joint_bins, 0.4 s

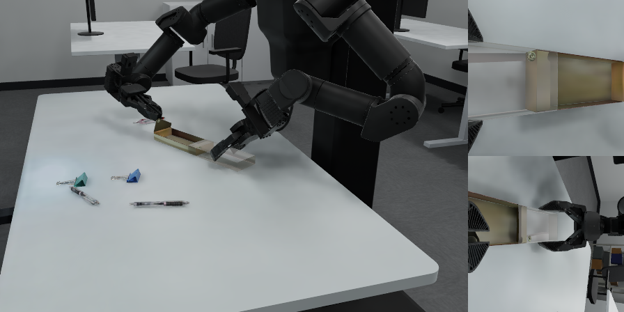R joints -60 -45 107 -43 -80 -54 104, 350 -225 83, -47 82 -33, 87 49 0, 11. L joints 33 31 -36 -149 -21 55 -26, 193 -6 18, 36 -61 -71, -87 -50 0, 77. Camera 565 1285 540, -28 -89 -37, -95 30 1

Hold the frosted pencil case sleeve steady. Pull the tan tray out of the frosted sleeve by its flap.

124 126 131 126 131 129 124 101 129 129 128 125 126 130 127 255
